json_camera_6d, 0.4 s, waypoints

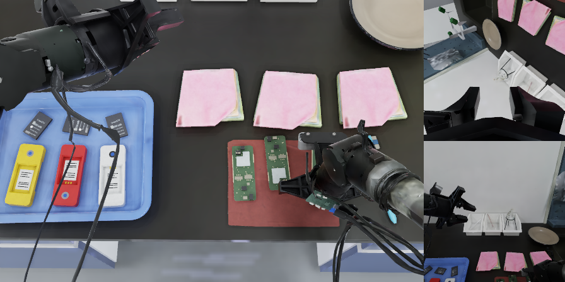R 199 108 860, 1 38 93, -100 -1 1, 0. L -66 -138 562, 65 -36 67, -61 29 74, 40. Camera 854, -1 -38 -93
{"right": {"position": [0.199, 0.108, 0.860], "rotation": [-0.009, 0.926, -0.378, -1.000, -0.006, 0.010], "gripper": 0.000}, "left": {"position": [-0.066, -0.138, 0.562], "rotation": [0.462, 0.886, 0.032, -0.606, 0.290, 0.740], "gripper": 0.040}}

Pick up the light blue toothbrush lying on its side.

{"right": {"position": [0.202, 0.093, 0.860], "rotation": [-0.002, 0.932, -0.363, -1.000, -0.002, 0.003], "gripper": 0.000}, "left": {"position": [-0.066, -0.138, 0.562], "rotation": [0.461, 0.887, 0.032, -0.607, 0.289, 0.741], "gripper": 0.040}}
